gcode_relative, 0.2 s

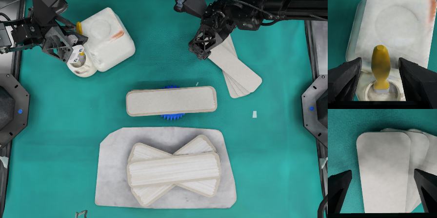R 197 -128 22, 0 0 -100, 74 -68 0, 70. L 179 221 135, 43 -48 -76, -72 -70 4, 40. Camera -153 3 811, 20 0 -98, 1 -100 0

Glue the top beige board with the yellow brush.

T1 G91 G1 X0.4 Y0.6 Z0.9
T2 G91 G1 X-0.6 Y-0.2 Z0.1 A0.0 B0.4 C0.0 S11.1
